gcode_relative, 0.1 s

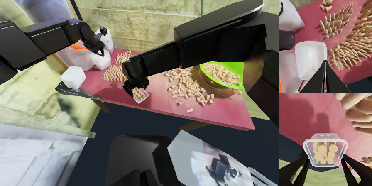R 472 35 40, -16 -13 -98, 61 -79 0, 77. L 700 256 113, 24 -17 -95, -59 -80 -1, 1. Base. Camera 218 26 465, 51 0 -86, 0 -100 0

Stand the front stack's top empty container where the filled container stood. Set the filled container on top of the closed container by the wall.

T1 G91 G1 X-0.4 Y0.1 Z0.1 A0.0 B0.0 C0.0 S73.6
T2 G91 G1 X0.0 Y0.0 Z0.0 A0.0 B0.0 C0.0 S0.0
